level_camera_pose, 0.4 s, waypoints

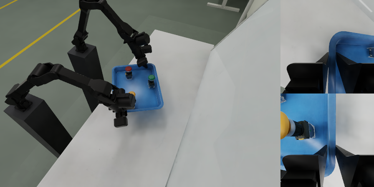R -76 769 482, 30 91 28, 11 26 -96, 14. L 37 767 819, 47 87 -18, 12 -26 -96, 14. Camera 874, 0 79 61, 100 0 0
R481692370530591528511526404014 L509692455547587482512474404014

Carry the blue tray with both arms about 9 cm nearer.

R469695376530591528511526404000 L497696460547587482512474404000
